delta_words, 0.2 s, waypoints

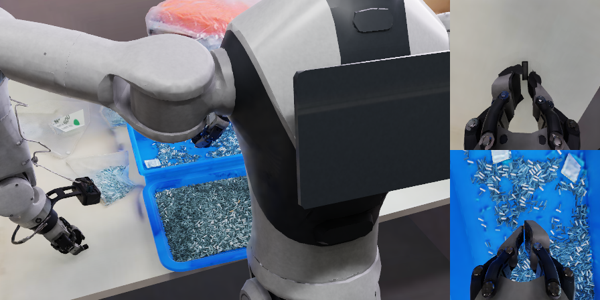R -72 872 1234, -57 82 -8, -14 0 99, 1. L -324 883 863, 34 90 25, 59 0 -81, 7. Camera 902, 0 58 81, 100 0 0

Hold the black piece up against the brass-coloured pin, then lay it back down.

R right 1 down 4 tipaway 0 close 1 L left 2 down 3 near 2 tipaway 0 close 7
